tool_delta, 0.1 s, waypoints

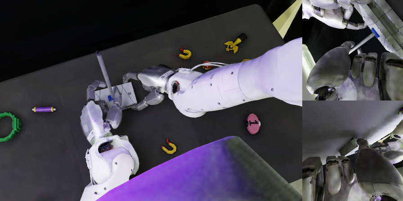R -55 774 334, -62 76 -18, 28 0 -96, 69, tips -38 -56 204, -37 -138 202, -14 -76 99, 6 -79 90, 22 -88 79. L -116 690 322, 33 25 91, -94 -1 34, 22, tips -44 80 195, -40 109 194, -18 73 100, 1 74 93, 22 80 85. Camera 789, 0 93 38, 100 0 0

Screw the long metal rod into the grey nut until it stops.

R500499500501500500457t500500500i500500500 L501498500493501497478t504507497i502493496r500500500
